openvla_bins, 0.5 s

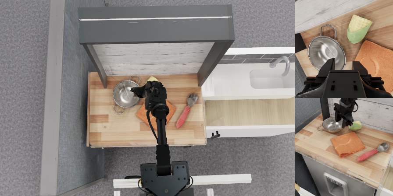R -17 -6 955, -29 9 95, 90 35 24, 34. Camera 996, 0 -21 -98

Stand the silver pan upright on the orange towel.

119 129 152 129 128 127 125
